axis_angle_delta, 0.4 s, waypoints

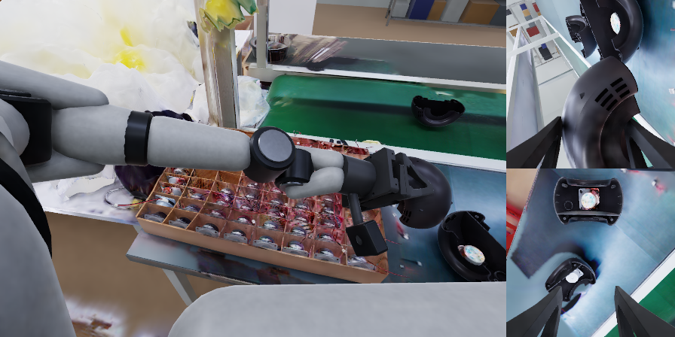R 270 -369 269, 1 0 -100, 96 29 1, 44. L 306 -187 146, -2 -94 -33, 36 30 -88, 51. Base. Camera 62 60 459, 70 0 -72, -1 -100 -1

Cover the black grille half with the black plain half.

right gripper: 4.4
left position: -6.4 -9.3 -0.4; rotation: -0.99 -0.04 0.15 7.5; gripper: 1.2
base: 0.0 0.0 0.0
